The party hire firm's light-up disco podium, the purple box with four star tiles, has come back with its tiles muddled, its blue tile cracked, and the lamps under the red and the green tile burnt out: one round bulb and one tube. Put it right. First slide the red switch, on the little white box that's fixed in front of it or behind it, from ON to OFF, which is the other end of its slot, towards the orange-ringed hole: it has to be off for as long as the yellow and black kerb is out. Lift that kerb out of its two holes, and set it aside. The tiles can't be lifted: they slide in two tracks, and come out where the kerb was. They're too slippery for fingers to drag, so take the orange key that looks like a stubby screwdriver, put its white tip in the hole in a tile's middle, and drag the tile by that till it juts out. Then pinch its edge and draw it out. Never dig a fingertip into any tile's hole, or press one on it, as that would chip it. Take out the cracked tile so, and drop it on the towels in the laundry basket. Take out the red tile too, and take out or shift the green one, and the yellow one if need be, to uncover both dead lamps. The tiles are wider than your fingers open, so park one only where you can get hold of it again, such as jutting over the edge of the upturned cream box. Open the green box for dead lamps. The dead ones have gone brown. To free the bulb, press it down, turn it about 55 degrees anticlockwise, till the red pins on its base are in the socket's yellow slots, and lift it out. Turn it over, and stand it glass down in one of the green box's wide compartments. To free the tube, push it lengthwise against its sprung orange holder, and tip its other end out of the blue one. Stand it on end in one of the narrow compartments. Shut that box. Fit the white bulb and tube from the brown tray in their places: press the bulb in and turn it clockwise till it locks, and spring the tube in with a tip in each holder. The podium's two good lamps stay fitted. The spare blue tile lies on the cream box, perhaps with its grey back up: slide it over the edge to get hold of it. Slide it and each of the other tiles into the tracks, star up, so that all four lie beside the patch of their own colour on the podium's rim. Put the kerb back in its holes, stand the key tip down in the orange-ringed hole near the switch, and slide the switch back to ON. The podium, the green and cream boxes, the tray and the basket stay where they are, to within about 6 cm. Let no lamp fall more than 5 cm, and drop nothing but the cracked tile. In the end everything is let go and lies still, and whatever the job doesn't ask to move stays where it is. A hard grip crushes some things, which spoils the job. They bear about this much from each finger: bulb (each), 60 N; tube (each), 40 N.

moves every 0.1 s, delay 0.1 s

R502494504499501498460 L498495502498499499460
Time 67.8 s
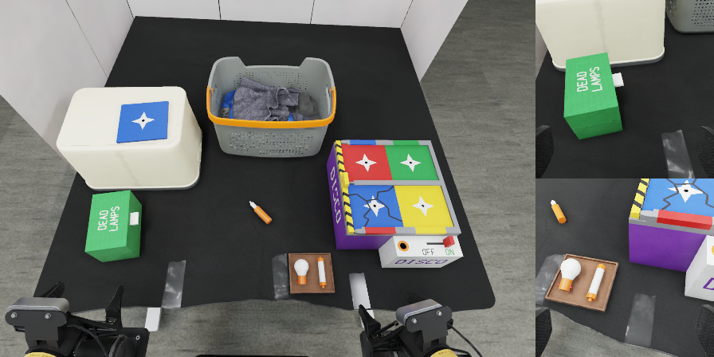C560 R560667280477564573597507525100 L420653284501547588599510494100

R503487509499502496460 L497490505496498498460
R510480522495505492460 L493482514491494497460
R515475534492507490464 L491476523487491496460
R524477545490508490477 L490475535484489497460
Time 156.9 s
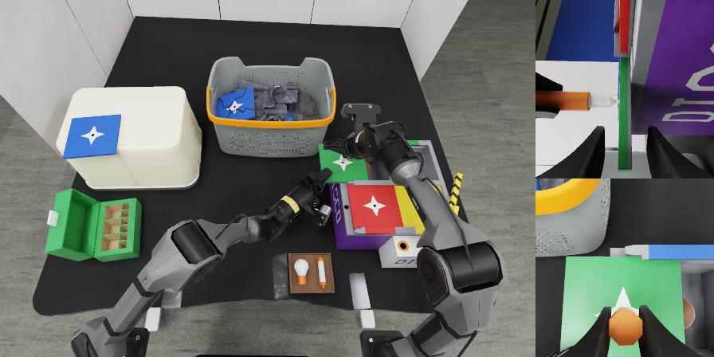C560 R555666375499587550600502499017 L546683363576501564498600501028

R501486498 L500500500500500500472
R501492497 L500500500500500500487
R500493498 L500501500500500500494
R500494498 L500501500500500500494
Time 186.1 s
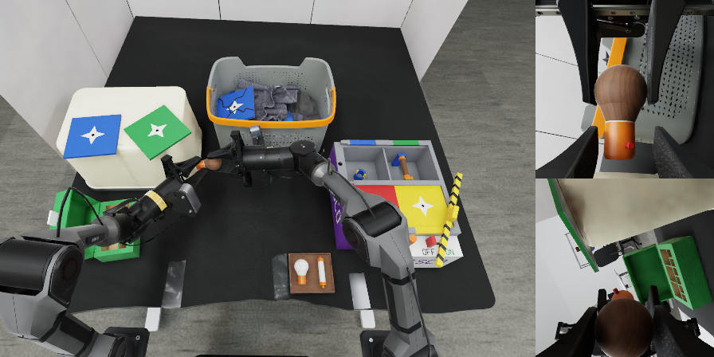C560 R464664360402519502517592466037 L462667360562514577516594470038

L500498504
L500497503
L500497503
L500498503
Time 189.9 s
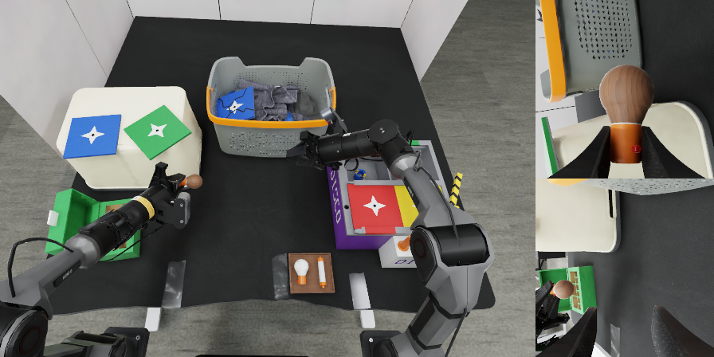C560 R518663363424562518563577500037 L446672349536553577478585452019

R582515525512504472500 L420498469487476537490
R582514524511504473500 L420503472483476536490
R583514523509505473500 L422504475480476535490
R584513521507505473500 L430509482477477535490
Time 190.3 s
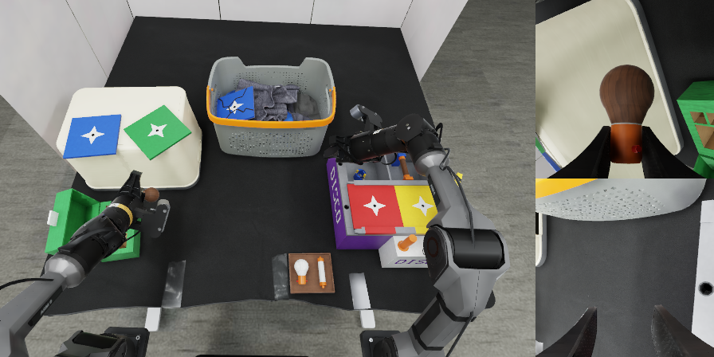C560 R545669369447580527584554505037 L420673340490570571462563432019

R585512520506505473500 L436514487474478534490
R586513518504505474500 L446519498473480532490
R587515516502505474500 L453521507473482531490
R586518514500506475500 L467524510476486525490
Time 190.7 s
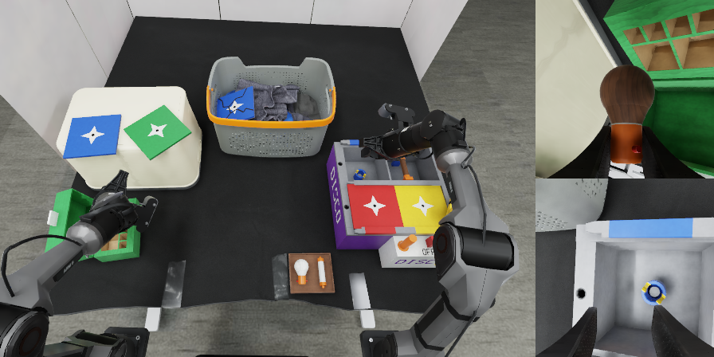C560 R572672373473591533596527504037 L400679338448574543464527411019

R584519513499505476500 L477525510480490520490
R567520510498504482500 L487518504487495513490
R551520508498503487500 L492509499492498508490
R529515507499502493500 L495501498496500504490
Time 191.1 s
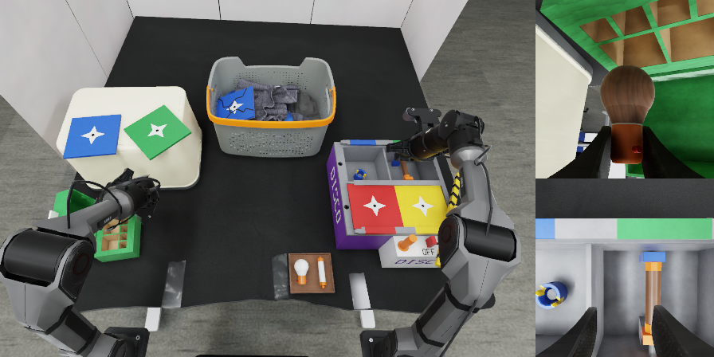C560 R596678374496595530600504499037 L393687341431569523470501405019

R516508507500501496500 L497498498498500503490
R509504507502501497500 L497497499498500503490
R507502507502501498500 L497497499498500503490
R507503506 L497497499498500503490
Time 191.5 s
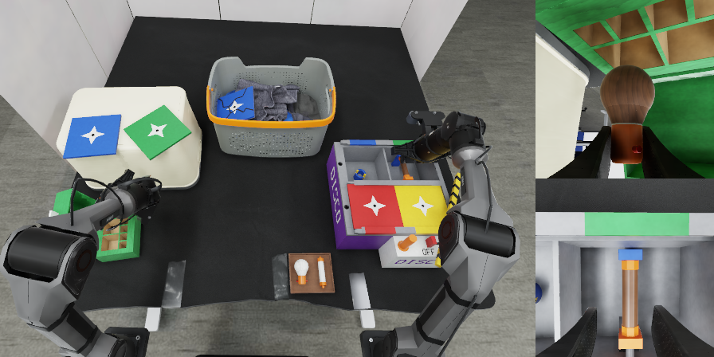C560 R600680374500596528600501499037 L393688341430568522471500404019

R506503505 L497497498498500503490
R505502505 L498497498
R504502504 L499498499
R503501502
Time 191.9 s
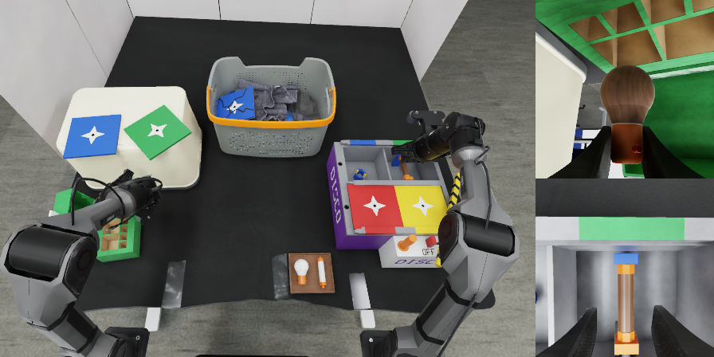C560 R601680375501596529600499499037 L392687341429567521471499404019

hold
hold
hold
hold
